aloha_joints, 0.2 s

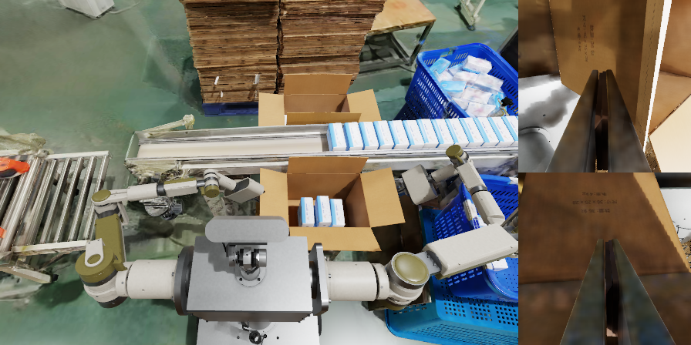R joints -15 17 -66 -48 -89 -105, 415 -575 -44, -10 66 -74, -99 -6 8, 0. L joints 21 64 -104 -80 45 -74, 396 -29 -47, 0 -67 -74, 0 -74 67, 0. Camera -143 -34 1091, 52 2 -86, 1 -100 -2
[0.372, 1.122, -1.809, -1.396, 0.780, -1.284, 0.00, -0.264, 0.299, -1.156, -0.837, -1.552, -1.827, 0.00]

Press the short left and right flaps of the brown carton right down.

[0.344, 1.141, -1.807, -1.413, 0.786, -1.302, 0.00, -0.242, 0.284, -1.197, -0.840, -1.551, -1.792, 0.00]
